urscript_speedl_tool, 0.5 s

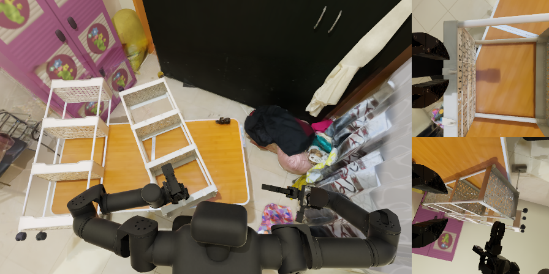R 307 1136 214, -93 26 26, -31 -94 -15, 46. L -111 1177 159, 4 100 -9, 91 0 42, 36. Camera 1427, 1 92 39, 100 -1 0

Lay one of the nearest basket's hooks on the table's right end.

speedl(in_tool([0.001, 0.000, 0.000, 0.00, 0.00, 0.00]), a=5) # right
rq_move(142) # right
speedl(in_tool([0.008, 0.005, 0.062, 0.01, 0.01, -0.01]), a=5) # left
rq_move(205) # left
